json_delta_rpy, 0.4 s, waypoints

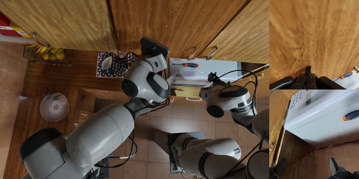R 387 -527 520, 58 -50 -64, 65 76 0, 89. L 518 -134 721, 70 -43 -58, -53 -85 -1, 0. Camera 160 4 1496, 19 -1 -98, -6 -100 0

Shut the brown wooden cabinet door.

{"right": {"position": {"x": -0.1, "y": -0.1, "z": -0.2}}, "left": {"position": {"x": 6.3, "y": -2.5, "z": 1.6}, "rotation": {"roll": -0.1, "pitch": 0.0, "yaw": 0.1}}}
